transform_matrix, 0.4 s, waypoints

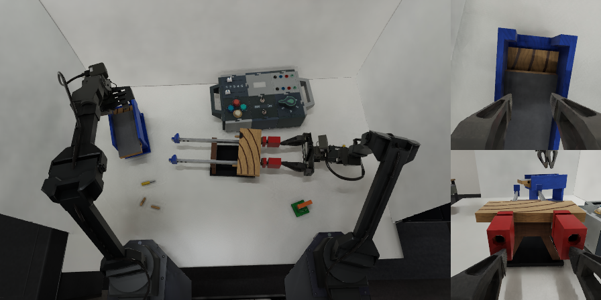R 353 -179 93, 8 100 0, 100 -8 1, 66. L 500 384 182, 22 8 -97, 30 -95 -1, 39. Camera -20 32 1017, 39 -1 -92, -4 -100 -1
right matrix: -0.006 0.997 0.083 0.353 0.002 -0.083 0.997 -0.179 1.000 0.006 -0.002 0.093; gripper: 0.066
left matrix: 0.929 0.298 0.221 0.500 0.287 -0.954 0.080 0.384 0.235 -0.010 -0.972 0.182; gripper: 0.039

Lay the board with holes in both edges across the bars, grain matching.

right matrix: -0.006 0.997 0.083 0.353 0.002 -0.083 0.997 -0.180 1.000 0.006 -0.002 0.094; gripper: 0.067
left matrix: 0.834 0.365 0.413 0.436 0.338 -0.931 0.140 0.369 0.436 0.023 -0.900 0.185; gripper: 0.040
